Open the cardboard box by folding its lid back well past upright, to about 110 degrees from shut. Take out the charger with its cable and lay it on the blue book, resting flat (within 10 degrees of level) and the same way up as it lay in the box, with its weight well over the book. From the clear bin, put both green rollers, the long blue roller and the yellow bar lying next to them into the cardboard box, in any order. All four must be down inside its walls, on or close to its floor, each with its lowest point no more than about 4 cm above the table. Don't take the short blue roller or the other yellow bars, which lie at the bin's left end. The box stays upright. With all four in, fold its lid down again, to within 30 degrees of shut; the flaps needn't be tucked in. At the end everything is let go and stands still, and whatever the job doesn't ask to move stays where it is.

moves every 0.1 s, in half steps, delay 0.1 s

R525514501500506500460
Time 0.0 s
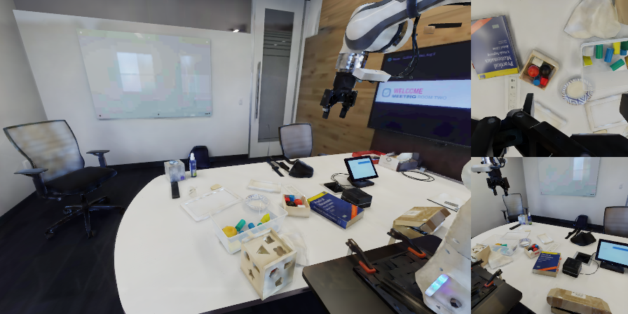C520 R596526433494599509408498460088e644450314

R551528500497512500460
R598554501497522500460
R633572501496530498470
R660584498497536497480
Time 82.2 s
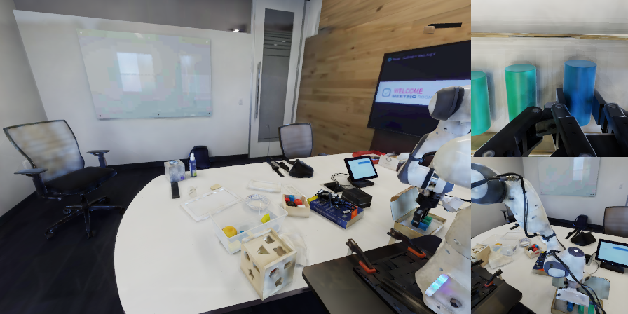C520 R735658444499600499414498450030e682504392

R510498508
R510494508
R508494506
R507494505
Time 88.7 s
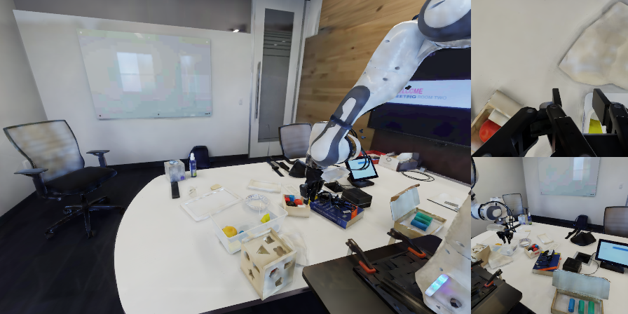C520 R581616427498600500416498446038e619461366

R313532508497502494500
R311532509497502494500
R311534509499502493500
R318544511499502493500
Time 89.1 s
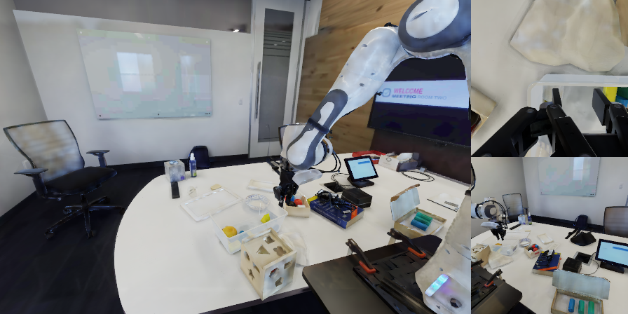C520 R554618425497600499416497446038e607466368

R325556513500502492500
R362580515500502492500
R397602518500504492500
R439610523500504492500
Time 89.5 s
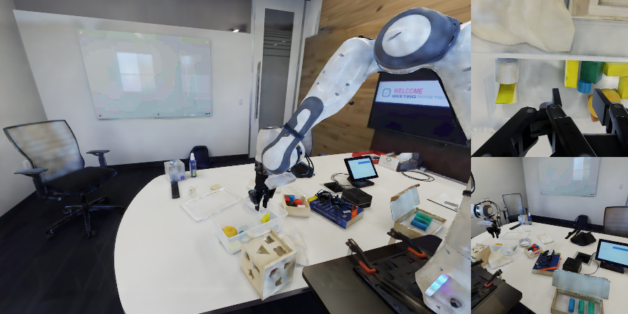C520 R529622422497600499416496445038e596475370

R466608525502504490500
R482592527503504492500
R487578528506502495500
R489562526506502495500
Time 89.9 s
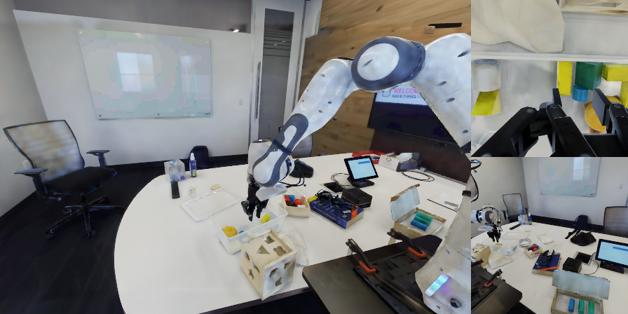C520 R525635422499600497416497446038e589485374

R492552524506502495500
R492544524506502495500
R493538522507502496500
R493532522507502496500
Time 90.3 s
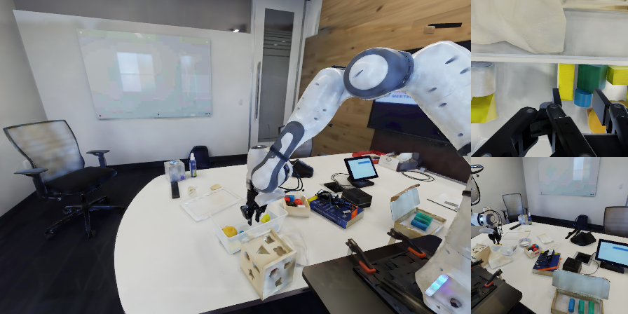C520 R524640422499600496416497446038e587489376

R496526522506502495500
R498522521506502495500
R498520521506502495500
R496518520506502495500
